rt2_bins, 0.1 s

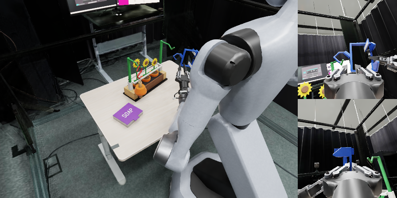R 426 -163 251, 48 75 45, 87 -47 -14, 6. L 425 -71 236, 77 -52 36, -48 -85 -20, 23. Camera -252 611 825, 62 -41 -67, -56 -83 -1

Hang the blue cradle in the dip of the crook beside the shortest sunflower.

0 128 128 128 128 128 128 255 130 126 130 128 128 128 191
